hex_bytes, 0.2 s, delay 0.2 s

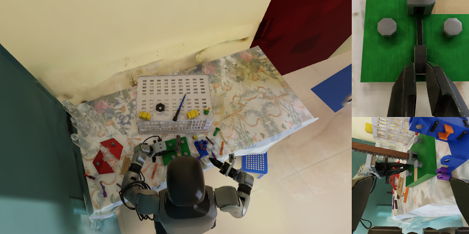R 191 1070 255, -81 18 56, 27 96 8, 82. L -65 1120 313, 63 76 13, 22 -1 -98, 11. Camera 1163, 0 90 43, 100 0 0

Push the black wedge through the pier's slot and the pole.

80080080080080080000082A7F681F7D98C27B8FFF
